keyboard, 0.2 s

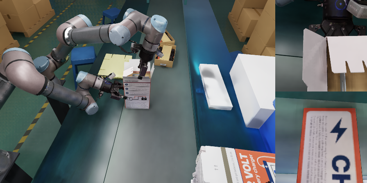R -69 850 822, 90 42 -5, 5 0 100, 69. L 13 643 778, -26 96 1, 3 -1 100, 87. Camera 961, 0 71 70, 100 0 0

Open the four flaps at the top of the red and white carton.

R> x40 L> a3 f5
